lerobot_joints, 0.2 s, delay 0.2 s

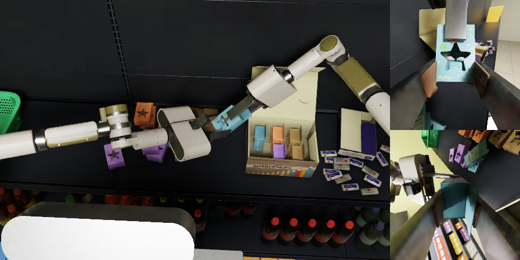R joints -12 68 -38 139 89 -21, 566 -161 237, -31 73 -60, 37 -49 -79, 31. L joints 21 75 -83 143 -18 150, 547 -123 214, 48 -79 -39, -87 -48 -10, 45. Camera -61 -82 1083, 56 3 -83, 5 -100 0
{"right_j1.pos": -11.6, "right_j2.pos": 68.0, "right_j3.pos": -37.6, "right_j4.pos": 138.9, "right_j5.pos": 88.9, "right_j6.pos": -21.5, "right_grip.pos": 37, "left_j1.pos": 21.1, "left_j2.pos": 74.8, "left_j3.pos": -83.4, "left_j4.pos": 143.3, "left_j5.pos": -18.3, "left_j6.pos": 149.6, "left_grip.pos": 54}

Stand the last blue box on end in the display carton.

{"right_j1.pos": -11.1, "right_j2.pos": 67.9, "right_j3.pos": -37.8, "right_j4.pos": 139.0, "right_j5.pos": 89.0, "right_j6.pos": -21.0, "right_grip.pos": 28, "left_j1.pos": 20.4, "left_j2.pos": 74.6, "left_j3.pos": -83.9, "left_j4.pos": 143.1, "left_j5.pos": -18.8, "left_j6.pos": 149.1, "left_grip.pos": 50}
